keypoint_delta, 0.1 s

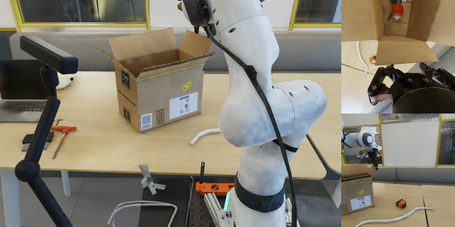R 146 395 1326, 2 97 23, -56 -18 81, 88. Camera 728, 0 51 86, 100 0 0

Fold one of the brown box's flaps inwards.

R465497477492500473491509486
